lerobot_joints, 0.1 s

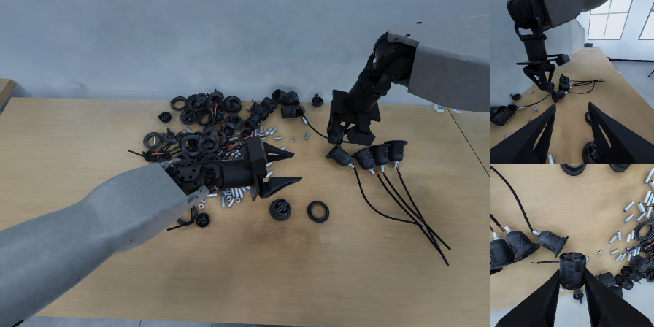R joints -58 -32 89 74 33 38 59, 578 -81 96, -10 13 -99, 9 99 12, 36. L joints 14 46 -56 -91 37 -22 34, 440 43 151, 24 -97 -10, -97 -24 0, 54. Torso joints -171. Base. Head 0 62. Camera 247 122 573, 42 4 -91, 8 -100 -1
{"right_j1.pos": -58.1, "right_j2.pos": -31.7, "right_j3.pos": 89.3, "right_j4.pos": 73.9, "right_j5.pos": 33.2, "right_j6.pos": 37.8, "right_j7.pos": 59.1, "right_grip.pos": 40, "left_j1.pos": 13.5, "left_j2.pos": 46.5, "left_j3.pos": -56.2, "left_j4.pos": -90.8, "left_j5.pos": 37.0, "left_j6.pos": -21.8, "left_j7.pos": 34.1, "left_grip.pos": 60, "t1.pos": -171.5, "forward.pos": 0.0, "left.pos": 0.0, "turn_left.pos": 0.0, "pan.pos": 0.0, "tilt.pos": 62.4}

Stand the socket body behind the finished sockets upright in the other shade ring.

{"right_j1.pos": -56.8, "right_j2.pos": -32.6, "right_j3.pos": 87.2, "right_j4.pos": 75.0, "right_j5.pos": 26.6, "right_j6.pos": 33.1, "right_j7.pos": 61.2, "right_grip.pos": 27, "left_j1.pos": 13.5, "left_j2.pos": 46.4, "left_j3.pos": -56.2, "left_j4.pos": -90.7, "left_j5.pos": 36.9, "left_j6.pos": -21.7, "left_j7.pos": 34.0, "left_grip.pos": 60, "t1.pos": -171.5, "forward.pos": -0.1, "left.pos": 0.0, "turn_left.pos": 0.0, "pan.pos": 0.0, "tilt.pos": 62.5}
